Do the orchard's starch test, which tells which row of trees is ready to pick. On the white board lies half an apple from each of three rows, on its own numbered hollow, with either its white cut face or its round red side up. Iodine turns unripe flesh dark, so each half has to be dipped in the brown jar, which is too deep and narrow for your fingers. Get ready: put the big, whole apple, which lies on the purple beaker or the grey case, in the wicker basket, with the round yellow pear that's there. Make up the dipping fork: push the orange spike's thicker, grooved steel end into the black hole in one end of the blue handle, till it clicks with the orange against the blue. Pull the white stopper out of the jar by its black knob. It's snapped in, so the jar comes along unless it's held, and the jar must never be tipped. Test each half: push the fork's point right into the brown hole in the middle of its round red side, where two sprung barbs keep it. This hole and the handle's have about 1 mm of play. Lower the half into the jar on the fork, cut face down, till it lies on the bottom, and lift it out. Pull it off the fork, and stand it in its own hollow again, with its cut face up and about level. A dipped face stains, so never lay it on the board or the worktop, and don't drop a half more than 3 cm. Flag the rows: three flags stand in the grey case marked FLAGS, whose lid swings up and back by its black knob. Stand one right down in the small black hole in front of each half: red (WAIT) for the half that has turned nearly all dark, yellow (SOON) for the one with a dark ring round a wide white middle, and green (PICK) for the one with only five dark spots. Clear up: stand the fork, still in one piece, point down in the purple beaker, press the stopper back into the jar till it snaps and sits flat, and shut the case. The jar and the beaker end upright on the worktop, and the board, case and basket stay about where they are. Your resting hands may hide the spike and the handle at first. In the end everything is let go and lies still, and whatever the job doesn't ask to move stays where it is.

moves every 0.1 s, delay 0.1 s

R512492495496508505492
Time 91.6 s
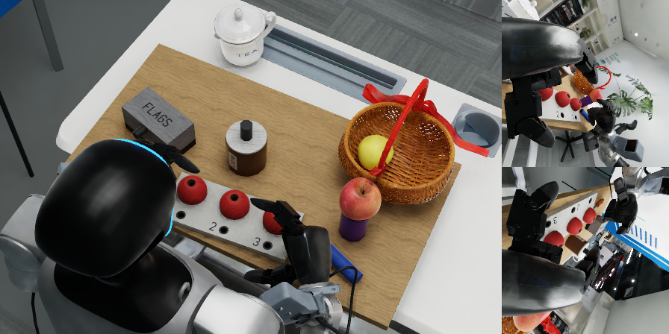C556 R497767399418535546508427568096e508759334 L467761413570521432437563454099e420758385

R524484490492516510492
R539471489488525516494
R547464492486530518500
R550462499485533520500
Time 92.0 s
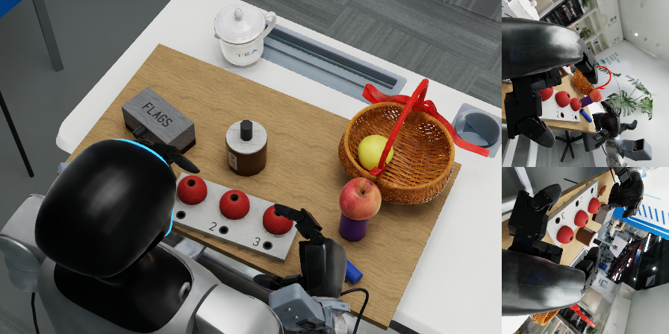C556 R505763395425531559532439573091e506758325 L467761413570521432437563454099e420758385

R551462504485534520500
R550469513484534520500
R549477518482533521500
R544493518481533521500
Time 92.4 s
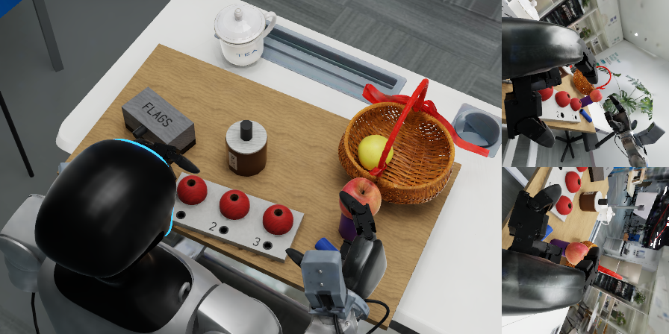C556 R523750399447527580572465560091e505756321 L467761413570521432437563454099e420758385

R538507513480534522500
R532522506480533521500
R527528502480531520500
R521528499483525516500
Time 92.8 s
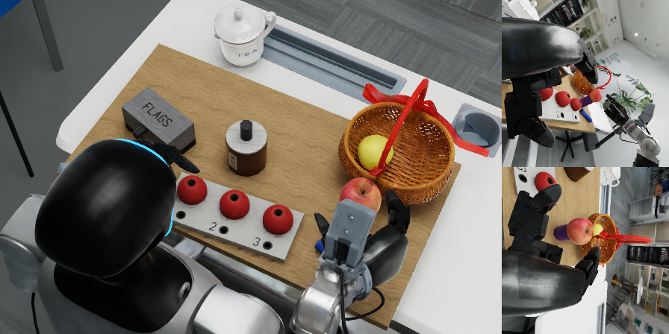C556 R537753405476536590597501525091e506760337 L467761413570521432437563454099e420758385

R517524498486520512500
R511516497491512506500
R506507498495506502500
R503502499
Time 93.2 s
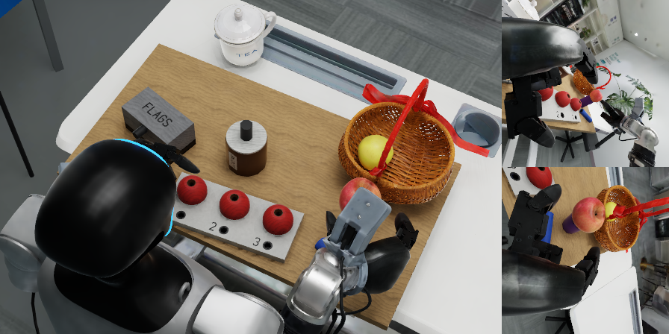C556 R540759404486544589599515508091e503761345 L467761413570521432437563454099e420758385

hold
hold
R501498500
hold
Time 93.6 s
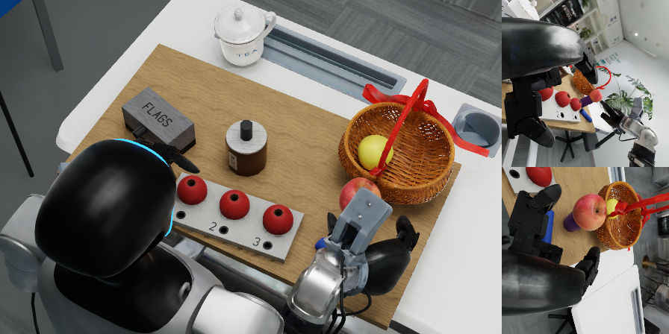C556 R540759404487545588599515507091e503761345 L467761413570521432437563454099e420758385

hold
hold
hold
R498502509499500494500
R495504517496500489500
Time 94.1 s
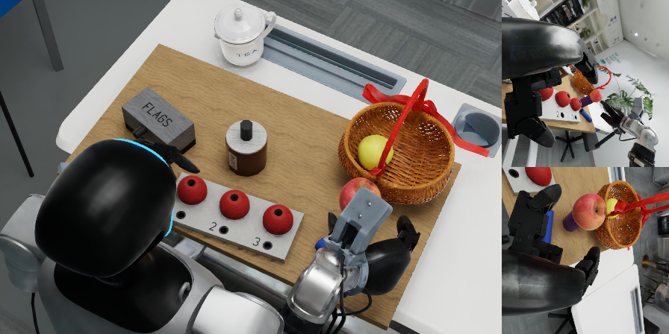C556 R541759404488545588599514506091e504761346 L467761413570521432437563454099e420758385

R494509524496499489500
R495512525497499492500
R496513522499500496500
R497511519
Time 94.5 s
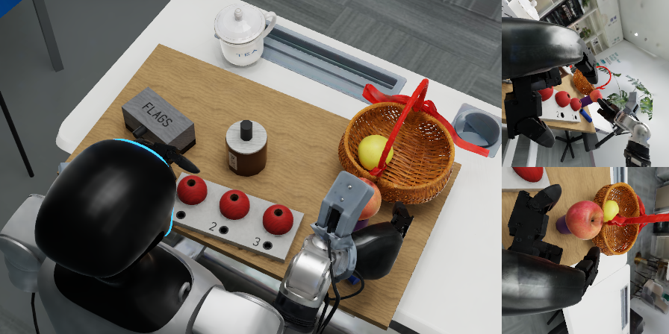C556 R539762412493550587600503507091e503760348 L467761413570521432437563454099e420758385

R499507512
R500504505
R500501502
R499500501
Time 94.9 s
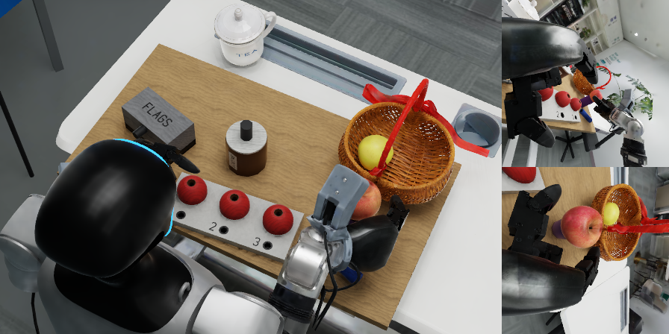C556 R539764415493550586600502506091e503760350 L467761413570521432437563454099e420758385

hold
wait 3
R500500500500500501460 L506494511499499504500
R500500500500500500460 L511487523498497508500
R500500500499500500461 L518479537498495514500
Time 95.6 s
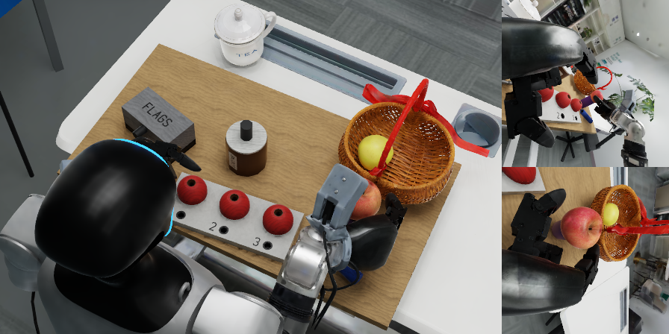C556 R538764416493550587600502506073e503760350 L468761415570522433436561453099e420757387

R500500500500500500476 L521475545497494517500
R500500500500500500487 L522475551496493520500
R500500500500500500487 L520476553495492521500
R501495494500500500487 L515484555494490525500
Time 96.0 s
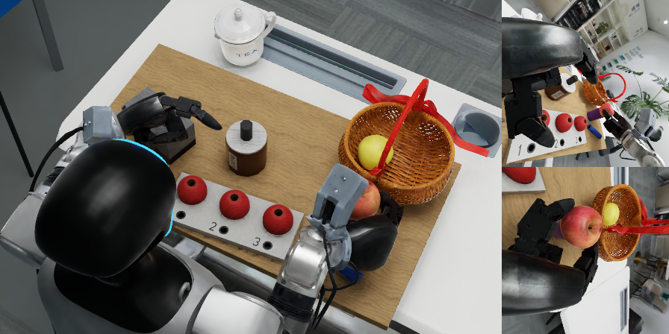C556 R538764416494550586600502506056e503760350 L475752431568535436428545448099e420752398

R501490489 L510492558493488527500
R505485483498495499490 L515513549493487529500
R509483480497492498490 L521531539492488530500
R516485480492482495490 L525543525494489528500
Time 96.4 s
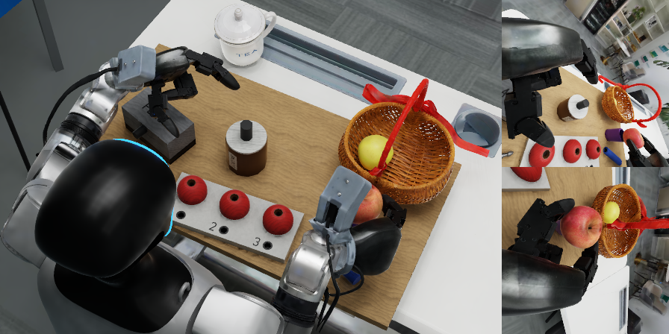C556 R540761412491552585600501509056e506759348 L481751448561552441424517437099e427741411

R521489482488474494490 L526545516495490525500
R529488491486469491490 L521537508497493518500
R532485502487468492490 L517527507499494514500
R534480519489470490490 L508513505501497507500
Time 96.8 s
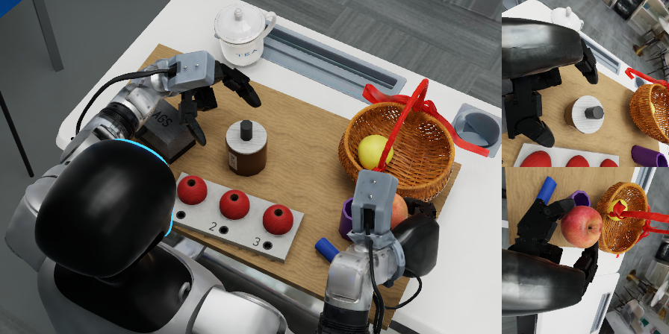C556 R548757406472567569591495541056e524750340 L490767453551564442430492429099e439736415

R534480530490472489490 L503503504501499503500
R527488540490475486490 L501496504
R522498542489477483490 L503493504
R514505536490483485490 L504492503
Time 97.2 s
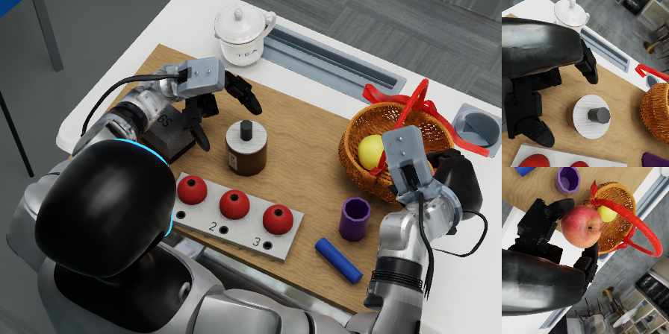C556 R557750419462579548569490572056e537734348 L491771453549566443432487428099e444733415

R509508527492487487490 L504491503503501499500
R508504513496494492490 L503493502
R508498504500499496490 L502495502
R507493500 L499499502
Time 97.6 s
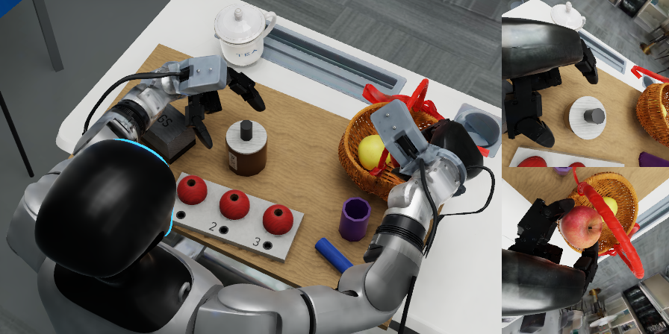C556 R558754428466588533555490583056e535729361 L492769453549567443431490428099e444733416

R504490502503501500490
R504490502503501500490
R504490502503501500490
R504491502503501500490
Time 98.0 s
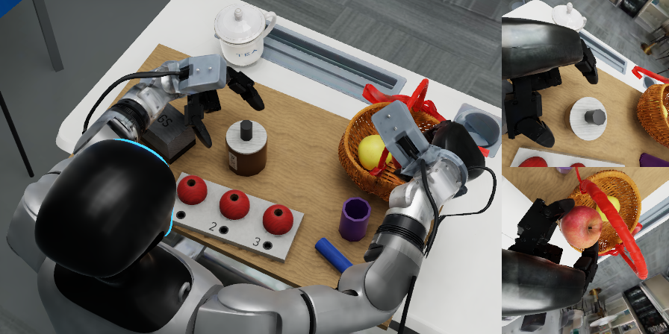C556 R559754428467588533555490583056e535729361 L492769454549567444431489428099e444732416

R503493501
R502496500
R501498500
hold
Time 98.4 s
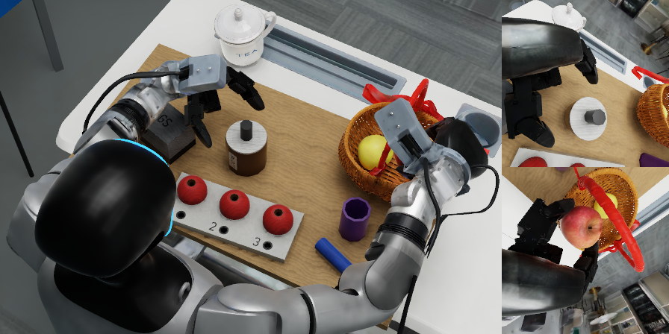C556 R559752428467588535555488582056e535728361 L492769454549567444431489428099e444732416

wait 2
R498507505498499496490 L505505495
R495515510496498493490 L509509490
R495523512494497490490 L512514486
R494527512493496490490 L514515484
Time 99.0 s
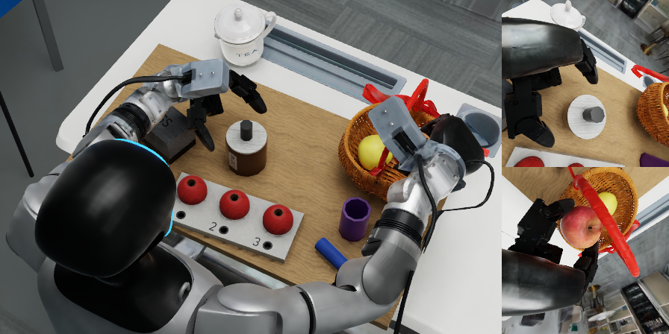C556 R558754431471590533553487584056e534728364 L493770452549567444432490428099e444734415

R495527512493496489490 L512515486
R495527511493497489490 L510514488
R496525509494497490490 L506510492
R497522507494497491490 L502507495
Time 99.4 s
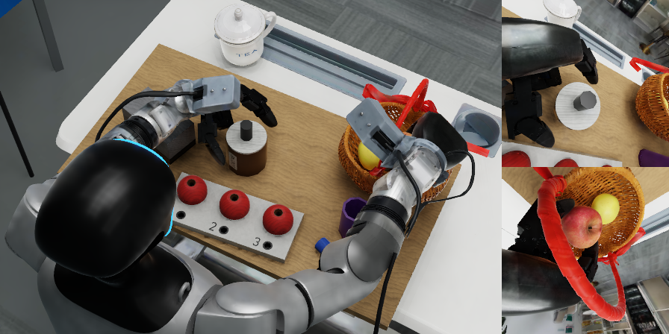C556 R556762436480595526548487587056e529728371 L497774448549567444431491428099e444738413

R500515503496498494490 L500505496
R502510497496500496490 L500505496
R503506497498500498490 L500504496
R499503500 L500503497
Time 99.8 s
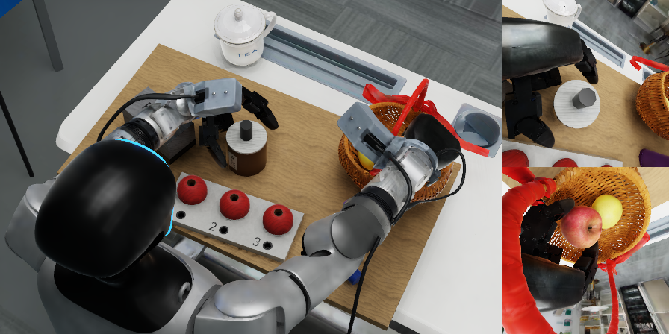C556 R556766437485596522546487588056e525726377 L498775448549567444431490428099e445738412

R498502501 L500502498
R498502501
hold
hold
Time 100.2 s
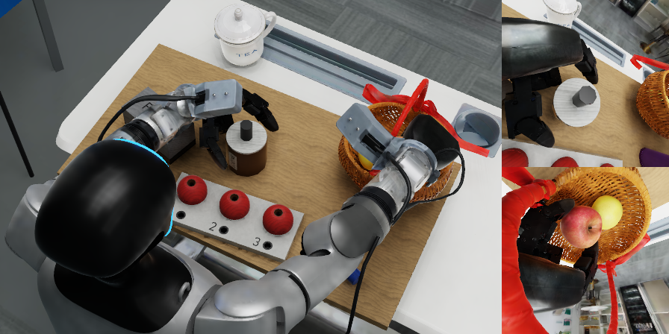C556 R555767437485596522546487588056e525726377 L498775447549567444431490428099e445738412

hold
hold
hold
hold
R500500500499500500514
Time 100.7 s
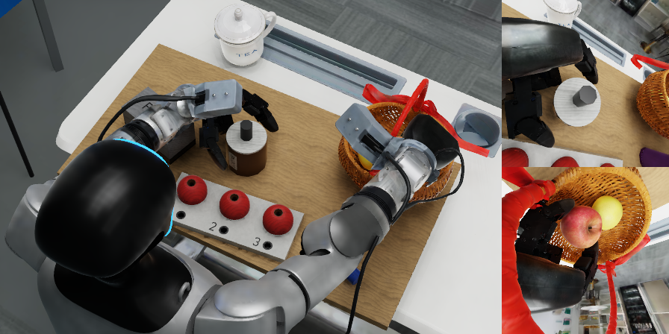C556 R555767437486597522545487588056e524726377 L498775447549567444431490428099e445738412

R500500500499500500513
R501501500499500500510
R501501499500500500506
R504494496501501505505
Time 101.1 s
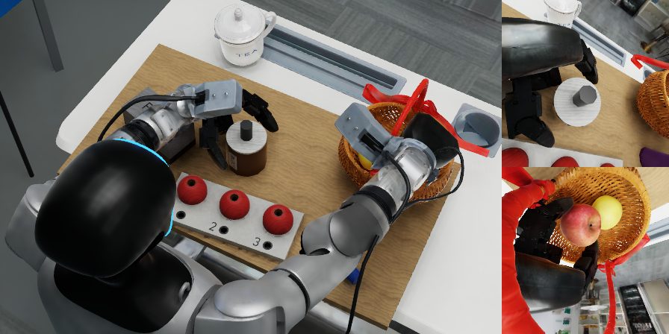C556 R555767437486597522545487588059e524726377 L497775447549567444431490428099e445738412

R504494497501501505500
R503495498501501503500
hold
hold
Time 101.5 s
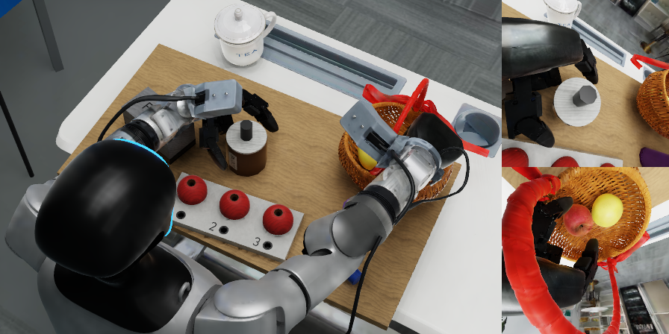C556 R556765437484596522546487588060e525725377 L498775447549567444431490428099e445738412

hold
hold
hold
hold
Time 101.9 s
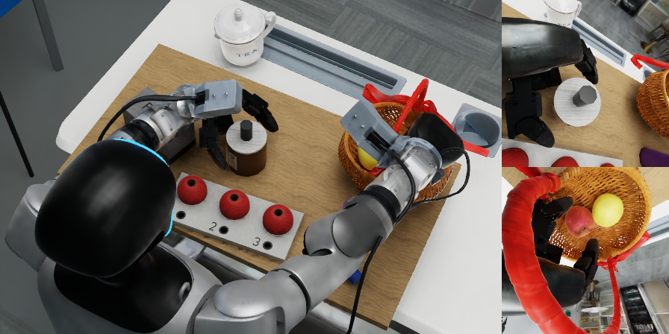C556 R556765436484596522546488588060e525725376 L498775447549567444431490428099e445738412

hold
R504492495502500506500
R503491493502501505500
R503484489505503507500
R501478487506504509500e525517460
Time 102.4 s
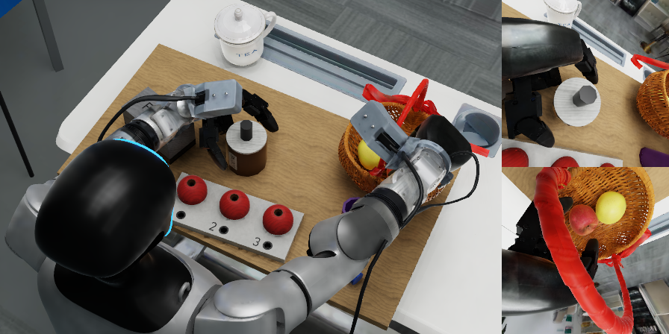C556 R558763434478595524548489587060e528725374 L498775447549567444431490428099e445738412

R502471483508505511500e527517455
R491470481509503511500
R487474480510502511500
R484489461508503508500
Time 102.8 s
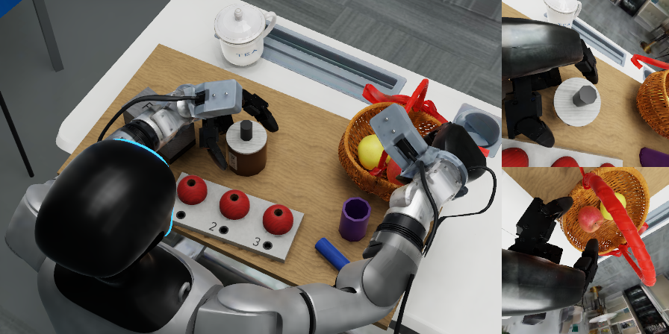C556 R560756426469590531555490583060e535730359 L498775447549567444431490428099e445738412

R477496452508502505500
R467495451509501502500
R462489456511501500500
R454485464512500498500
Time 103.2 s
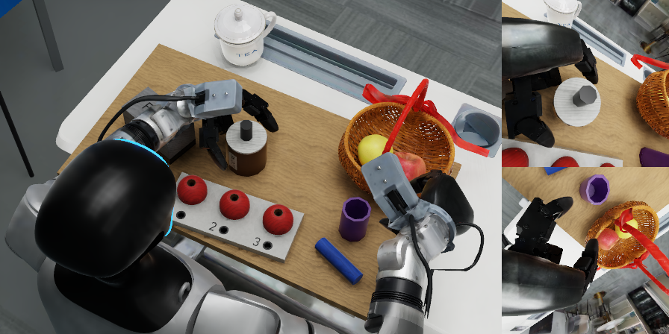C556 R551760408463586535558491581060e536736338 L498775447549567444431490428099e445738412

R450483470512500495500
R445481489511497494500
R443483503510494494500
R448487522507491495500
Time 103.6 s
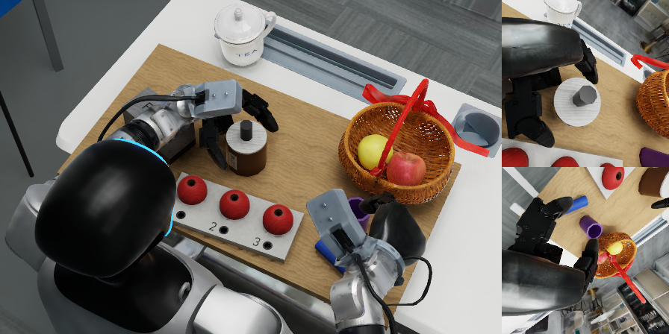C556 R528755401463581545553479582060e532739329 L498775447549567444431490428099e445738412

R453492533503490496500
R460497543500490498500
R463504544497491500500
R474511550492495503500
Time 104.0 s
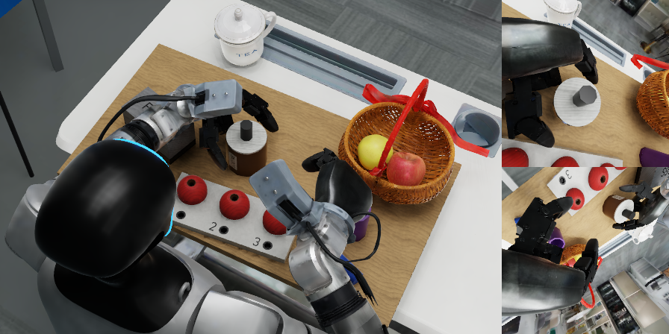C556 R511750416457580542538473589060e531742347 L498775447549567444431490428099e445738412

R482514554489498506500
R489517555487501508500
R492517554487502510500
R496514545490502509500
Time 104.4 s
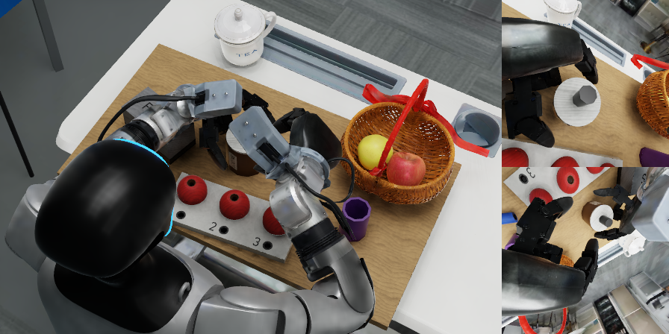C556 R503753436449580530535488593060e526739366 L498775447549567444431490428099e445738412

R499511536492502507500
R502508520495501504500
R502504508498501502500
R501501502
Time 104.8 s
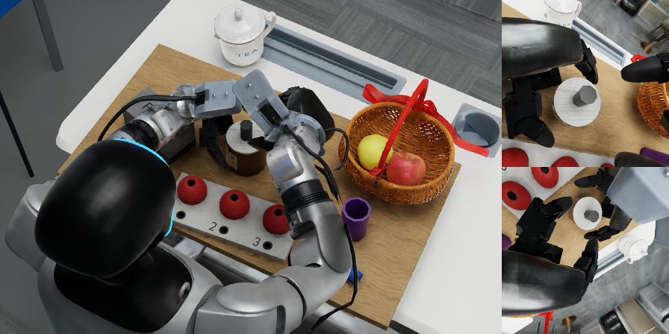C556 R502756444445579525537497593060e521735375 L498775447549567444431490428099e445738412

R499498501
hold
hold
hold
hold
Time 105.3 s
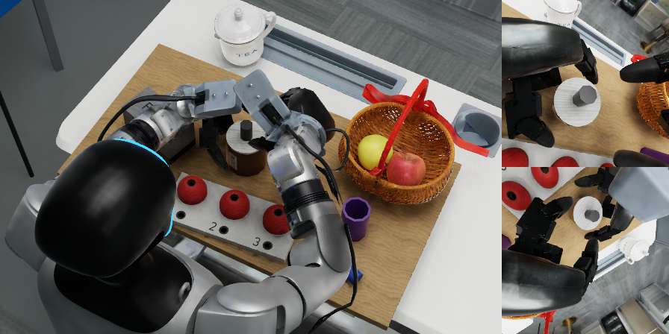C556 R502756445444579525537497593060e521735375 L498775447549567444431490428099e445738412

hold
hold
hold
hold
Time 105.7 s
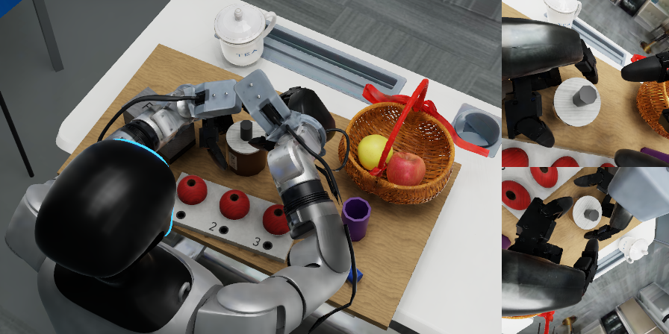C556 R502756445444579525537496593060e520736375 L498775447549567444431490428099e445738412

R495506503500500500484
R489512507501500500484
R487517509501500500489
R489520508500501499494
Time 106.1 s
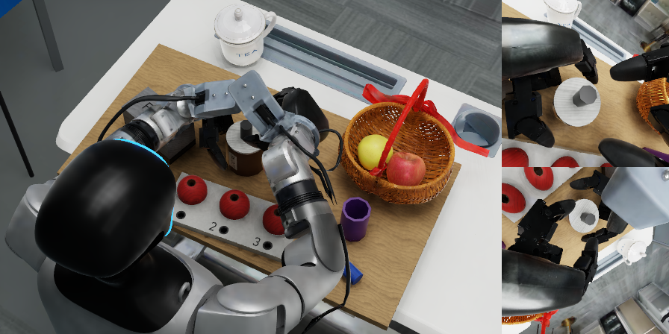C556 R499758446443578526537496593052e518737376 L498775447549567444431490428099e445738412

R491518506
R492517505
R496511503
R499506501
